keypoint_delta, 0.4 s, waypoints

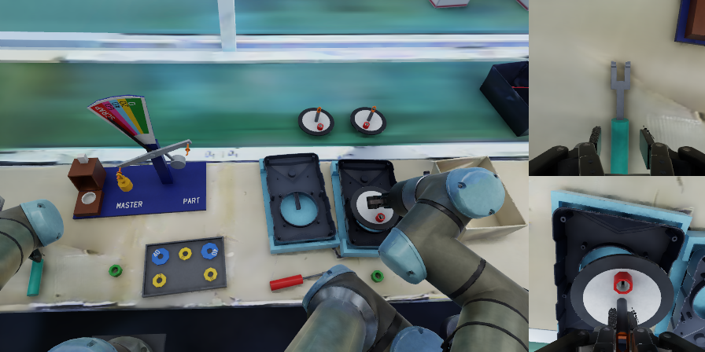R 305 667 351, -6 90 42, -99 0 -15, 13. L -531 746 222, 0 100 0, 98 0 22, 43. Camera 799, 3 85 53, 100 -4 0

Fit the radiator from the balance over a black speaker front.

R517529499487499499513499503 L500500500496500499505500500
